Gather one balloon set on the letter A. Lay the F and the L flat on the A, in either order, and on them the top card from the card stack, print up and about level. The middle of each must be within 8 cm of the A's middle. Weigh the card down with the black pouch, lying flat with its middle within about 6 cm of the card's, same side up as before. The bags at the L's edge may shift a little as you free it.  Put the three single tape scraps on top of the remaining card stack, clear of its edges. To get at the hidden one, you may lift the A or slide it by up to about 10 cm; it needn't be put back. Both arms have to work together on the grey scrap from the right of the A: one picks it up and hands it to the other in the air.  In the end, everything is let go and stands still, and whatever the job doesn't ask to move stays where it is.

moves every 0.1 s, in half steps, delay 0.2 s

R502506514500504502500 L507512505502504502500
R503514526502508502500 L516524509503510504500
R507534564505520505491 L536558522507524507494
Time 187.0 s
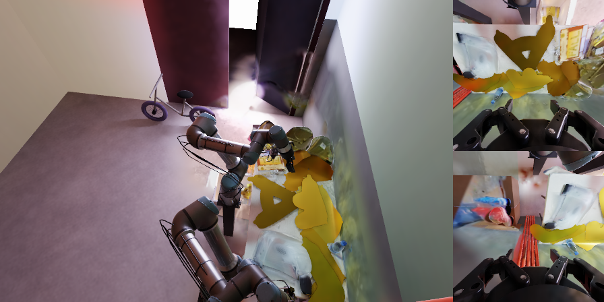C553 R574798265548587490514504599087 L603802445547588491516502599088

R512554600510530508491 L557588535512536510494
R517576643512542512482 L580628549517552513488
R521592675517552513482 L598656562519566517488
R525606697517560515482 L610678570522574519487
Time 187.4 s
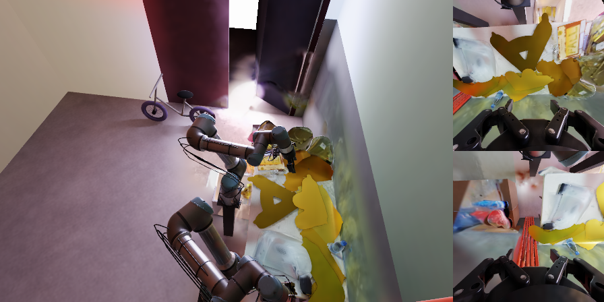C553 R575801271546588488521502598083 L607808447544589489525500597085

R525612709517564517482 L617690577524580520488
R526614717517566517482 L620696580524582520488
R525616721517566517482 L620700582524582520488
R526618725517566517481 L622700582524582520487
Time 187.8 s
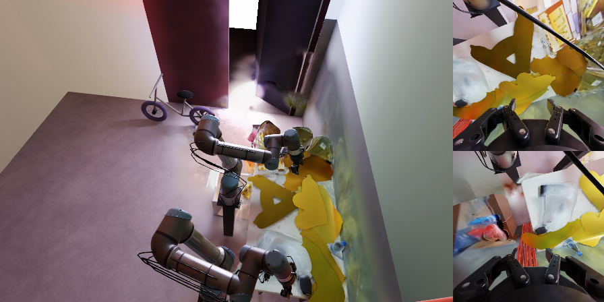C553 R578813293536592486543497590065 L619828454533593487552494585073

R526618725517566517483 L624700582524582520488
R526616725517566517481 L624702582524584522487
R526616725517566517483 L624702582524584522488
R524616725517566517482 L622698580524582522488
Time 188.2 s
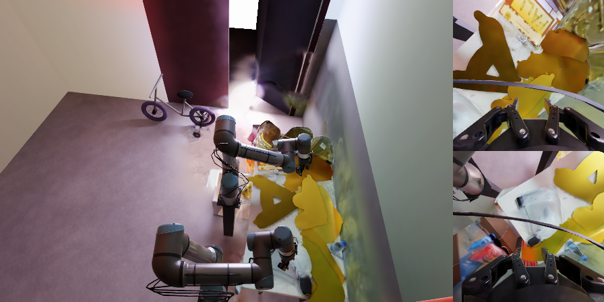C553 R582827320525596485566495575047 L634852464520597487578492562061

R524618725519566517482 L618694579524580520489
R524618725519566517482 L606672571522570519490
R524618727520568519482 L594654562519562515491
R524620725520568519481 L572618548514548512495
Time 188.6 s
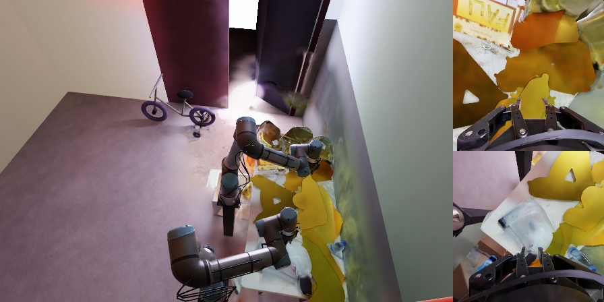C553 R585841347514598487584495554030 L649875473508599493595495531049

R524622725520568519482 L553588537512536508495
R519624724519564517483 L535556524507524507500
R517628722517560517484 L521534515505514503500
R513632719512544512493 L512518508502508502500
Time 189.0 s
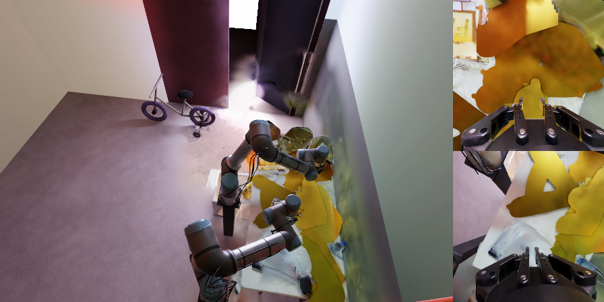C553 R588855374504600493596498528011 L658891479501600499600499509042

R510636718508528509493 L505510505
R505638710505516505500 L503504504
R500638705502508502500 L503502504
R498626681
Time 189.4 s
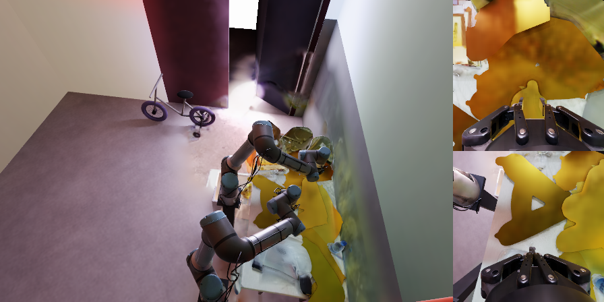C553 R590871400497600499600503508000 L660894480500600500600500504041

R496614659
R495590623
R496568592
R496544560
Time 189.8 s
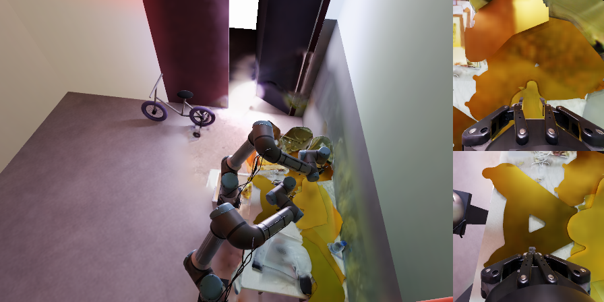C553 R590886422497600499600503506000 L660894481500600500600500504041

R498526535
R499514518
R500508510
R501504504
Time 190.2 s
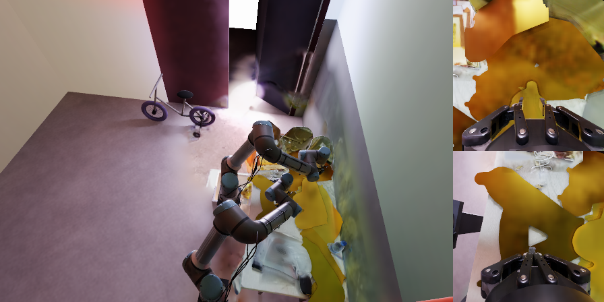C553 R590892431497600499600503506000 L660894481500600500600500504041

hold
hold
hold
hold
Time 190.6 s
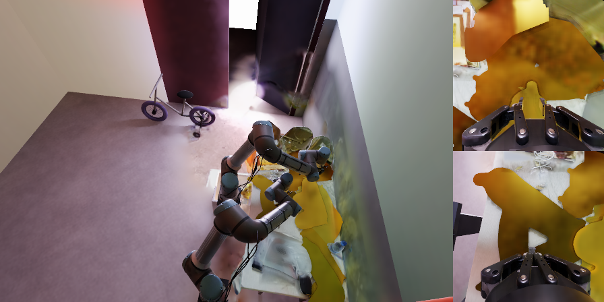C553 R590893432497600500600503506000 L660894481500600500600500504041

hold
hold
hold
hold
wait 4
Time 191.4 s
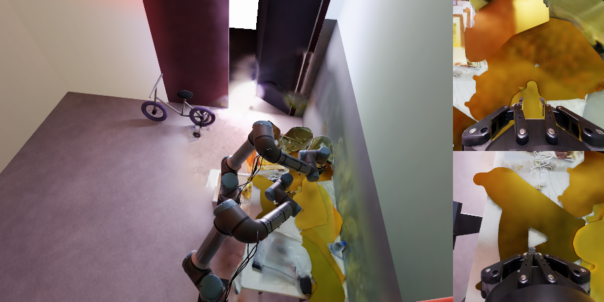C553 R590893431497600500600503506000 L660894481500600500600500504041

hold
R500510510 L500510512
R502520520 L500520524
R502540534500498500500 L502540548
R504560546 L504560568
R503562540 L505564560
R503560530 L504562548
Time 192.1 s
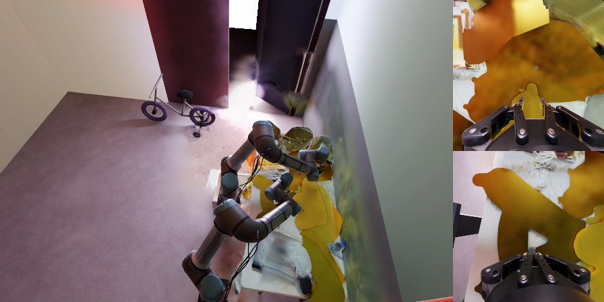C553 R590895433497600500600503506000 L660896483500600500600500504041

R502548520 L503546530
R502538510 L503532518
R501526506 L502520510
R501516504 L501512506
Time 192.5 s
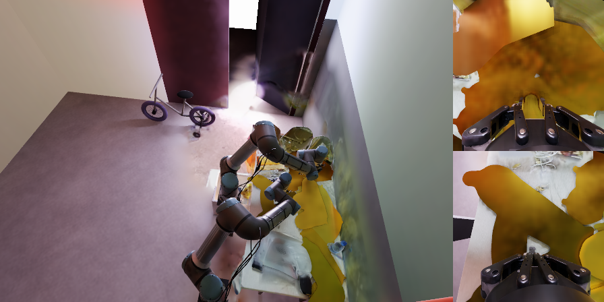C553 R590901437497600500600503507000 L661902489500600500600500504041

R500510502 L501508504
R498508502 L500506502
R498506502 L500504502
R498504502
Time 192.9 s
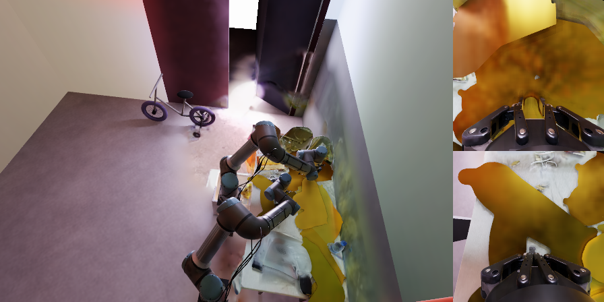C553 R590903437497600500600503507000 L661904490500600500600500504041

hold
hold
hold
hold
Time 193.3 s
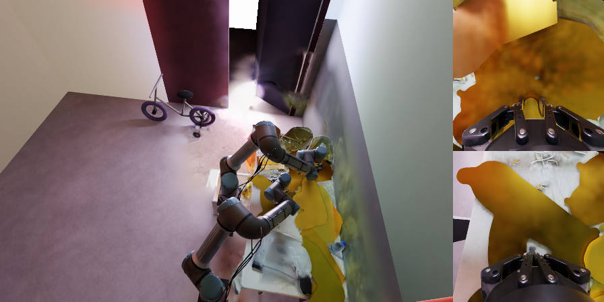C553 R590904438497600500600503507000 L661905490500600500600500504041

R502498498 L500500498
R502500498 L500502498
L500502498
L500502500
L498502500
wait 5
R498500502
R498500502 L500502500
R500500502
R500500502
hold
R500500500
hold
hold
R500502500
R500504500 L500502500
hold
hold
hold
hold
R498504498
hold
hold
hold
R498504498
R498504498
R498504498
R498504498
R498504498
R498504498
R498504498
R498504498
R498504498
R498504498
R498504498
R498500498 L500498500500500500460
R498496498 L500498500500500500460
R497496492 L500498500500500500460
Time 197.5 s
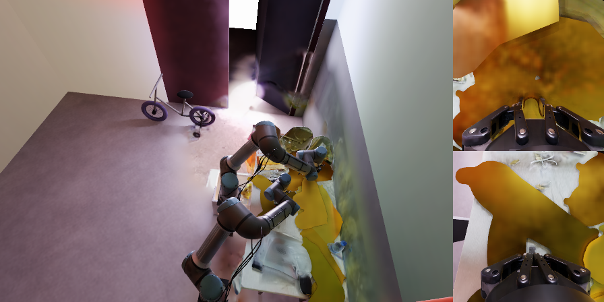C553 R590904438497600500600503506000 L661905490500600500600500504041

R494494489
R488494478 L498496500500500502470
R484494468 L500496500500500500470
R500500500 L500500500500500500470
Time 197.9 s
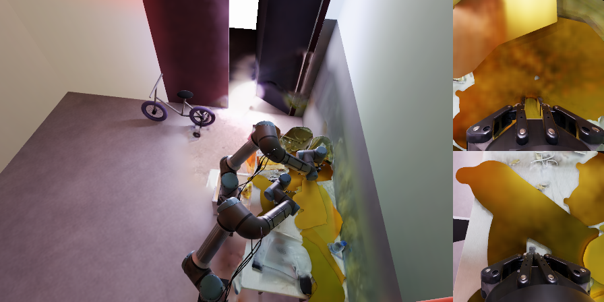C553 R590904438497600500600503506000 L661905490500600500600500504031

hold
R503498508
R505498507
R503498506
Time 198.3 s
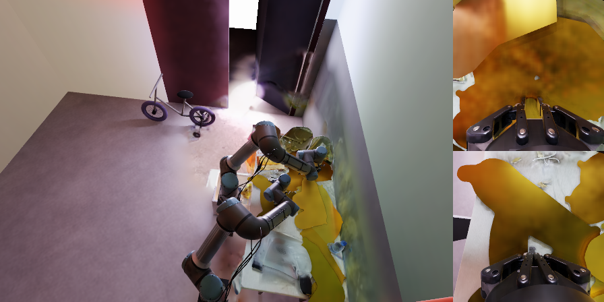C553 R589904437497600500600503506000 L661905490500600500600500504031

R503498504
hold
hold
hold
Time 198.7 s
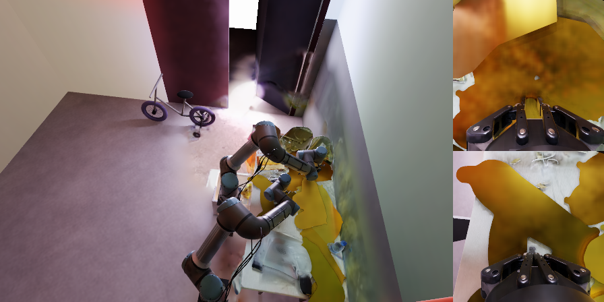C553 R590904437497600499600503507000 L661905490500600500600500504031

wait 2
R500496500
R500496500
R499496494
R496494491
R491494481
R487494472
R480494467
R473494464
R467494465
R465496466
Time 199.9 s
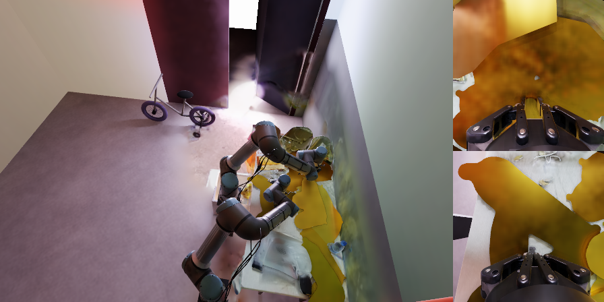C553 R588904435496600499600504506000 L661905490500600500600500504031

R463496466
R463496466
R464496468
R464496468
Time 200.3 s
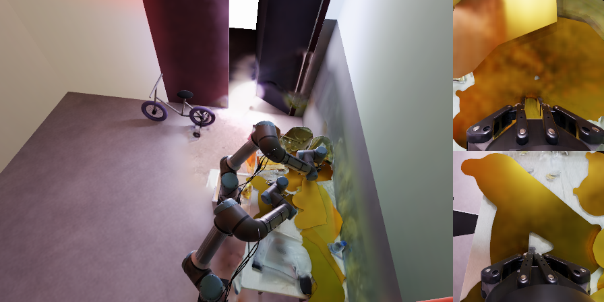C553 R584903431496600499600504506000 L661905490500600500600500504031

R469496473
R476498478
R483498487
R490498492
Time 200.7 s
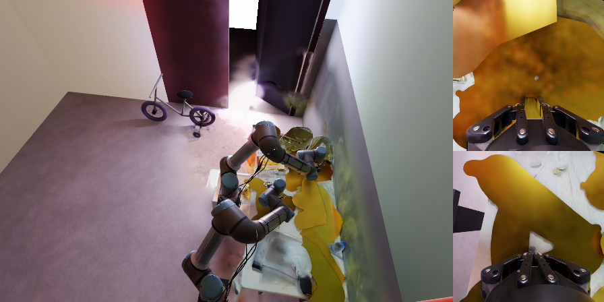C553 R580903427496600499600504506000 L661905490500600500600500504031

R495498495
R497498496
hold
hold
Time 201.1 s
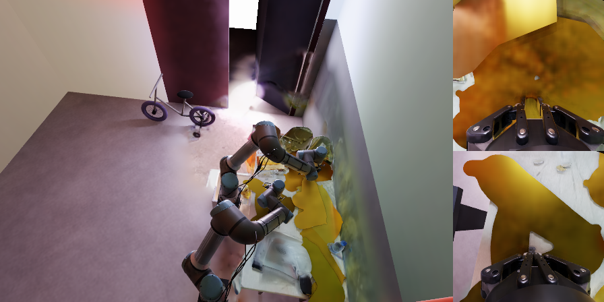C553 R578903426497600499600503506000 L661905490500600500600500504031

hold
hold
hold
hold
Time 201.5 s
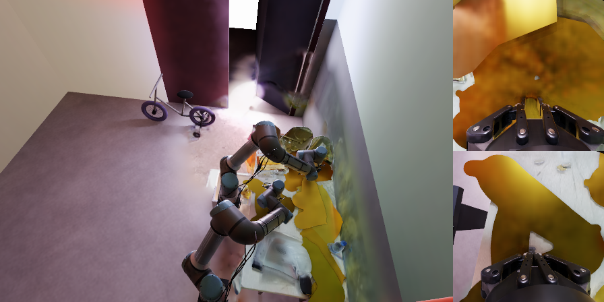C553 R578903425497600500600503507000 L661905490500600500600500504031

hold
R502484502
R505470503
R512442500
R519418495
R542424464500492500514
R564436436500484498506
R593458392502474498514
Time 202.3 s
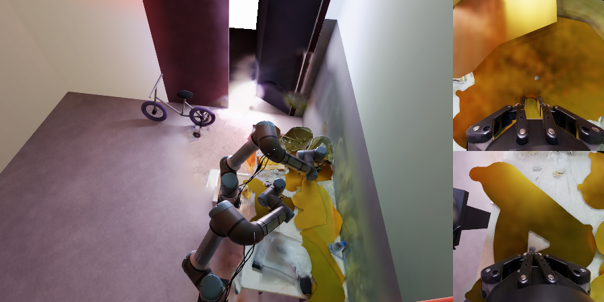C553 R579897425497600500600503507000 L661905490500600500600500504031

R617476357502468498514
R634492330502462498509
R646500314502460498515
R652504306500458498516
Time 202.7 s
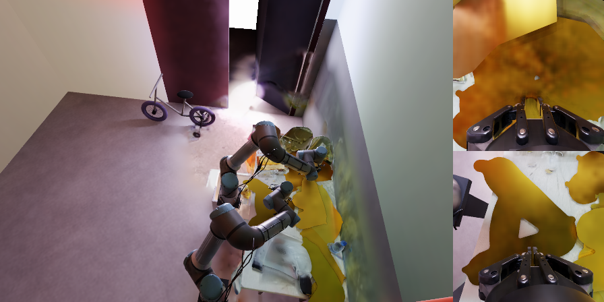C553 R590891414497600500599503516010 L661905490500600500600500504031

R654504302500458498516
R652504304500458498516
R649504307499458496515
R634506328502462498513
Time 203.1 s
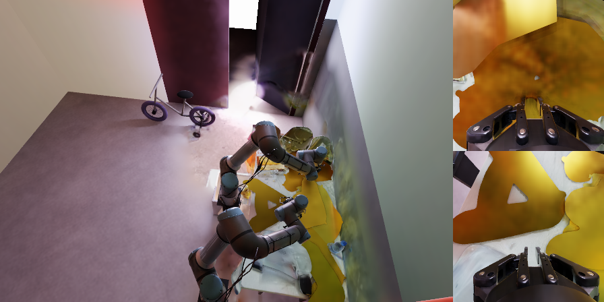C553 R608891392498600500595501532025 L661905490500600500600500504031

R621506346502466498512
R593508382500474498507
R569506410500482500506
R543506444500488500500
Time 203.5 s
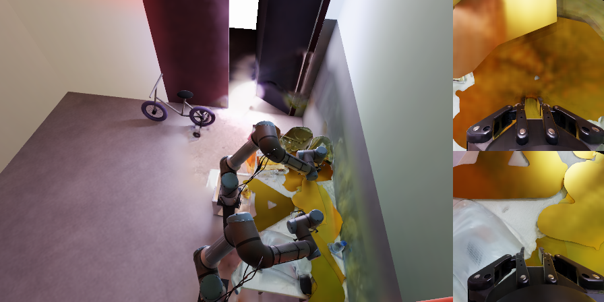C553 R624891370500600500588500547039 L661905490500600500600500504031

R525504467500494500500
R513504481
R506504491
R503504495
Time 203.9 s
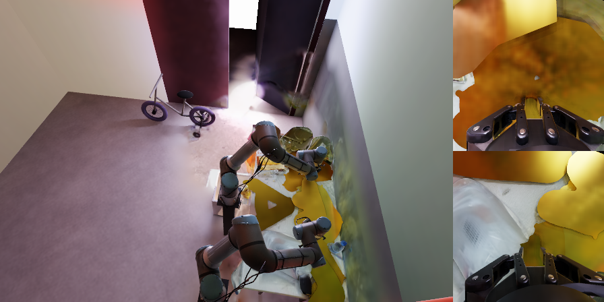C553 R631892362500600500585500553044 L661905490500600500600500504031

R502504498
R500504500
hold
hold
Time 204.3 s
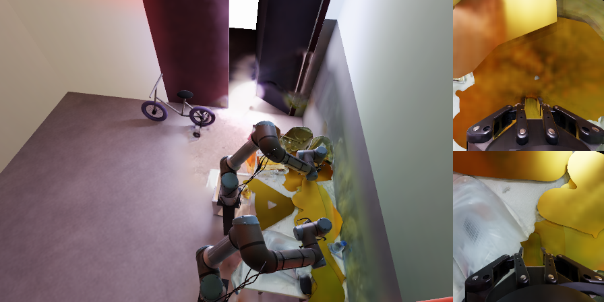C553 R631892361500600500585500553044 L661905490500600500600500504031

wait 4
R496510513 L500482500
R494520523 L500466500
R490540544 L493448497500504500490
R484556560 L491430495500508500490
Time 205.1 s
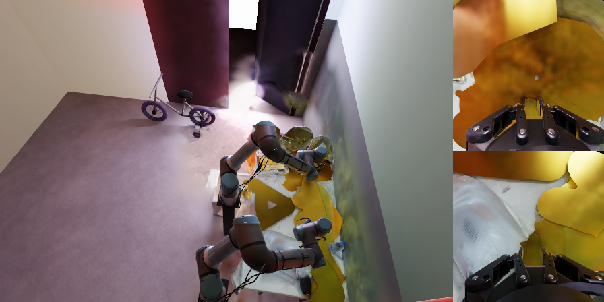C553 R631892362500600500585500553044 L661905490500600500600500504031

R485562553 L468434479500530500490
R489560541 L445444465500552500490
R492546524 L405462434500582498490
R494530513 L369478405500606498490
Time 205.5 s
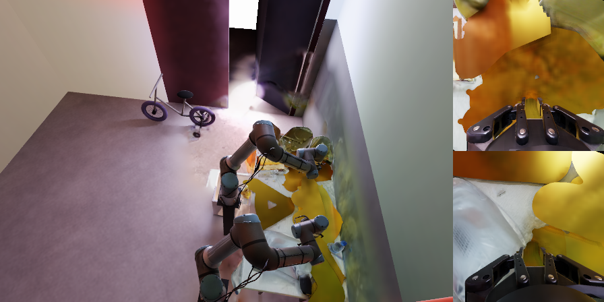C553 R630898368500600500585499553044 L659899489499600500600501500031

R497518505 L354494390500610498490
R496510503 L349508381500608498490
R498506500 L372520397500588498490
R498504500 L396528415500570498490
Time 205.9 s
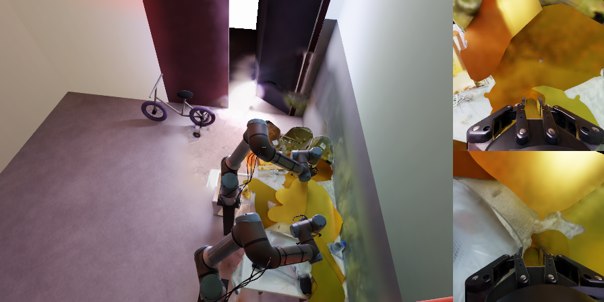C553 R630902370500600500585499553044 L645896480499600500593501462031

L429534444500546498490
L457538465500528498490
L478530480500516500490
L490520490500508500490
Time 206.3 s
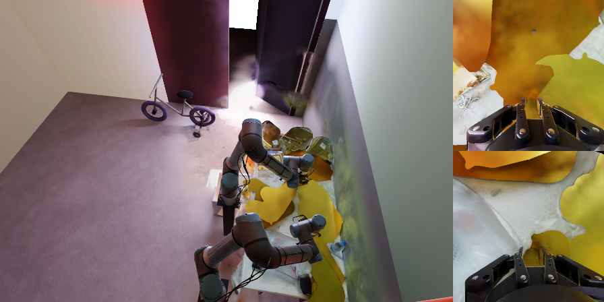C553 R629903370500600500585500553044 L631899469499600500576500435031

L497512494
L499506496
hold
hold
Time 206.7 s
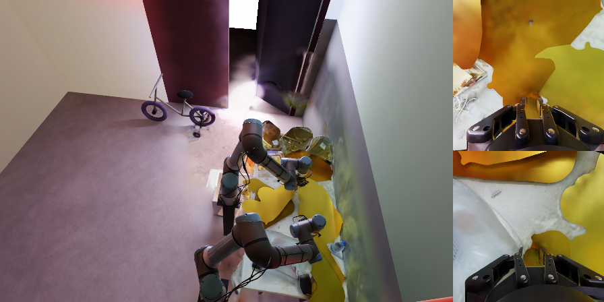C553 R629903370500600500585500553044 L629902467499600500573500432031

hold
hold
hold
hold
hold
R500502500
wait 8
R500502500
hold
hold
hold
hold
hold
hold
R500498500500500500460 L500500500500500500522
R500498500500500500460 L500500500500500500522
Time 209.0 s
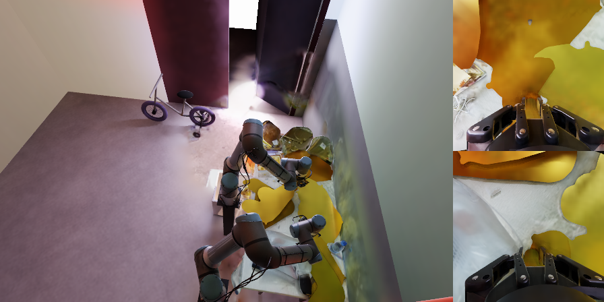C553 R629903370500600500585500553044 L629902467499600500573500431031

R500498500500500500460 L500500500500500500522
L500500500500500500522
R496500499500500502467 L500486500500500500517
R496500499500500500466 L500472500
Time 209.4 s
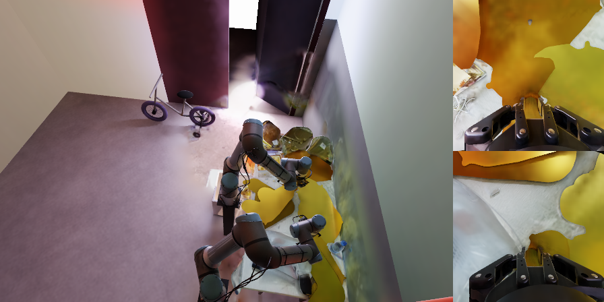C553 R630903370501600500585499553033 L629902467499600500573500431044

R496500499500500500466 L496444503
L491422506
L464422525500494498500
L438430541500488498500
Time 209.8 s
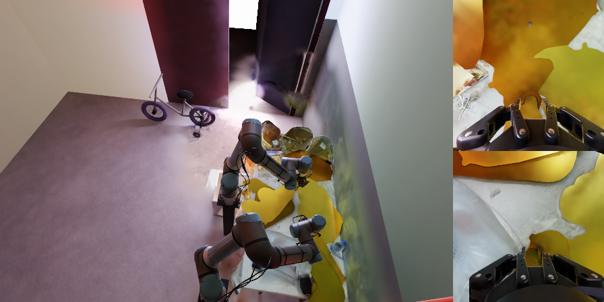C553 R630903370501600500585499553033 L629899467499600500573500432053

L394448568499480496500
L359466588497474496500
L332478605497468494494
L313486616497466494494
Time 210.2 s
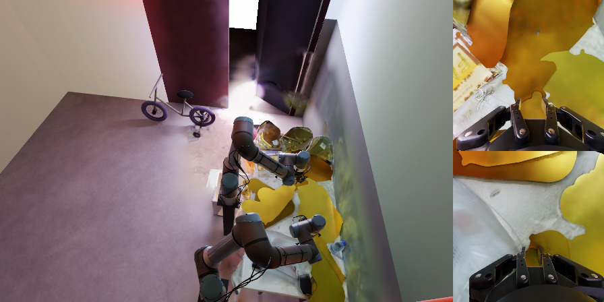C553 R630903370501600500585499553033 L623890472500600500576500435053

L306488622497464494491
L300490623497464494492
L304492620497466494495
L308492617497466494495
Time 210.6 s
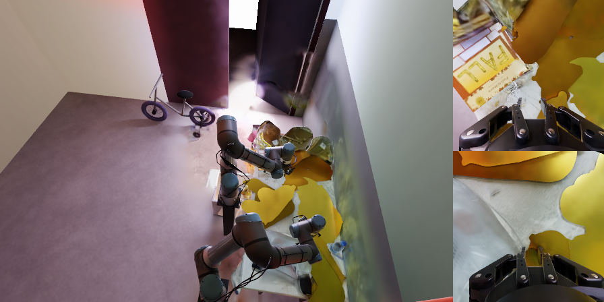C553 R630903370501600500585499553033 L602888485503600499584497446047

L329494603497470496500
L349494590497474496500
L384496567498480498500
L413498550498484498500
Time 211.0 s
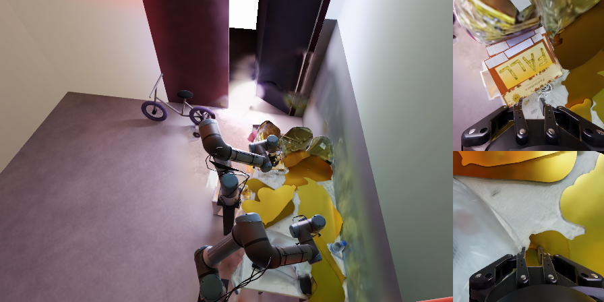C553 R630903370501600500585499553033 L579887500505600498591494458043

L444500530498490498500
L467500518498494500500
L481500507
L491502504
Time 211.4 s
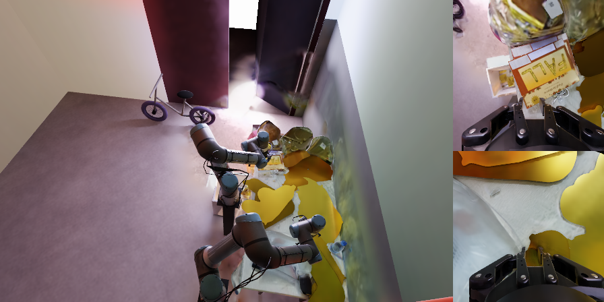C553 R630903370501600500585499553033 L568886507506600498593493465042

L496502501
hold
hold
hold
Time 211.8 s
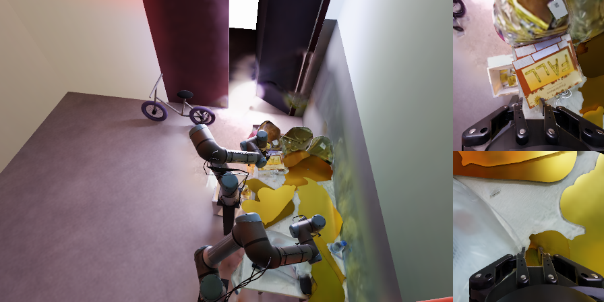C553 R630903370501600500585499553033 L566886507506600497594493466042

R498496498499500492490 L497502509499500492500
R498492500499500484490 L495504519495500485500
R500486500496500468490 L488508547487500460491
R502480500496502454490 L480512573479500441491
R504476499496502446490 L473514600471500418484
R508472499497502440490 L469514621466500402485
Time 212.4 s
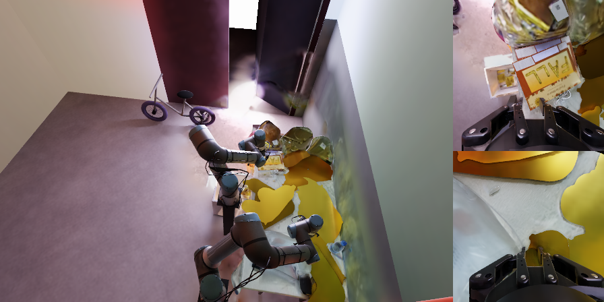C553 R629903370507600500585494553033 L566887510513599495593486466042

R530476497498508454490 L467514626466500398488
R552478493498514468490 L467512626470498398489
R577482490498520480490 L471512603474498411493
R594488489498524490490 L476512580478496423494
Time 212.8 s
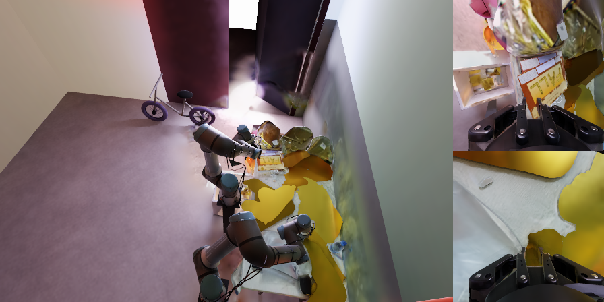C553 R631901370528596498582477552033 L563889522546586480581450471027

R592492490499524494490 L481518554476496423500
R581496490500522498490 L486524537473496417500
R557482492501516504490 L494528521471498418500
R538470495502510510490 L497528515471498416500
